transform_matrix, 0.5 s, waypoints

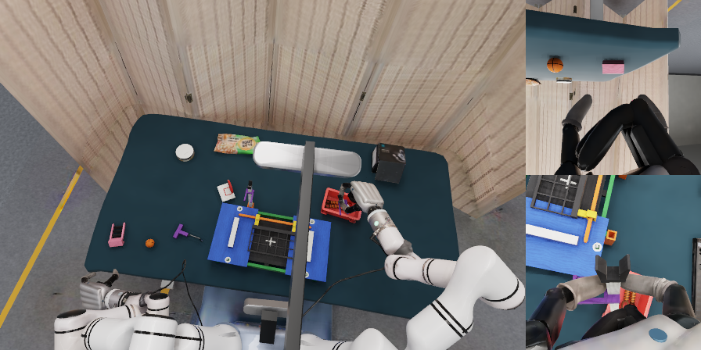R 449 -204 249, 9 46 -89, 98 12 17, 11, tips 14 97 112, 5 113 148, -8 77 94, -25 82 78, -43 75 77. L 172 550 88, 88 20 -43, -22 98 0, 58, tips 23 87 128, 44 136 145, 34 76 79, 51 74 70, 61 80 51. Camera 14 26 1205, 46 3 -89, 10 -99 2
right matrix: -0.181 0.979 0.094 0.449 0.882 0.119 0.456 -0.204 0.435 0.166 -0.885 0.249; gripper: 0.011; thumb: 0.014 0.097 0.112; index: 0.005 0.113 0.148; middle: -0.008 0.077 0.094; ring: -0.025 0.082 0.078; little: -0.043 0.075 0.077
left matrix: -0.417 -0.219 0.882 0.172 -0.094 0.976 0.198 0.550 -0.904 -0.001 -0.427 0.088; gripper: 0.058; thumb: 0.023 0.087 0.128; index: 0.044 0.136 0.145; middle: 0.034 0.076 0.079; ring: 0.051 0.074 0.070; little: 0.061 0.080 0.051

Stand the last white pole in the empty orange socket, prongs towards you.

right matrix: 0.038 0.997 0.066 0.460 0.670 -0.074 0.739 -0.110 0.742 0.016 -0.671 0.267; gripper: 0.000
left matrix: -0.417 -0.219 0.882 0.172 -0.093 0.976 0.198 0.550 -0.904 0.000 -0.428 0.088; gripper: 0.065; thumb: 0.023 0.088 0.127
